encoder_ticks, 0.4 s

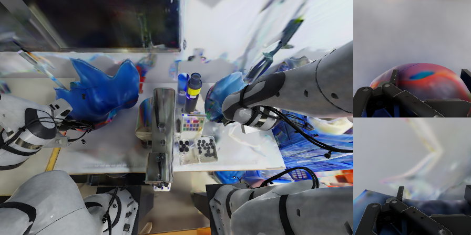R joints 17 3 -27 -161 14 166 -37, 373 -326 49, 4 3 -100, -21 98 2, 88. L joints -53 -14 92 -161 2 166 35, 349 443 75, 20 -12 -97, 1 99 -12, 88. Camera 70 1 718, 46 -3 -89, -3 -100 2
2246,2085,1736,217,2206,3936,1625,88,1440,1889,3096,213,2076,3939,2445,88

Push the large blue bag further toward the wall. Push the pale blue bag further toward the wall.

2258,2126,1768,261,2264,3957,1655,88,1137,1879,3335,245,2096,4043,2376,88
